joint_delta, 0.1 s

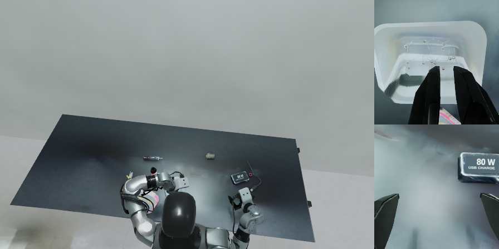R joints -7 -22 -41 -29 -15 51 81, 238 -275 107, 72 32 -62, 40 -92 -2, 82. L joints -94 49 -79 -12 -94 70 8, 241 49 73, 7 -22 -97, -94 -34 0, 14. Camera -98 -9 1217, 57 2 -82, 7 -100 2

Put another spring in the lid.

L498484503519487499514499
